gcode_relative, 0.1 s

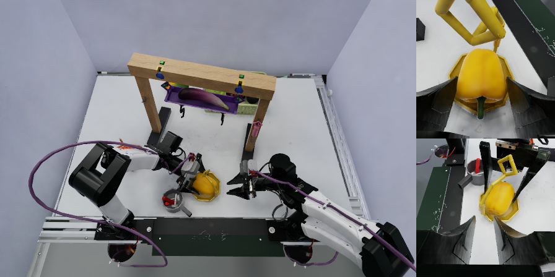R 120 -64 117, 3 97 -25, 100 -3 -2, 31. L 163 34 46, -36 -88 -33, -93 38 0, 80. Camera -172 21 944, 51 -1 -86, 0 -100 1

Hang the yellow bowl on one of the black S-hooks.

T1 G91 G1 X0.0 Y0.0 Z0.0 A0.0 B0.0 C0.0 S30.1
T2 G91 G1 X2.3 Y3.4 Z3.2 A-0.1 B-0.2 C-0.1 S79.4
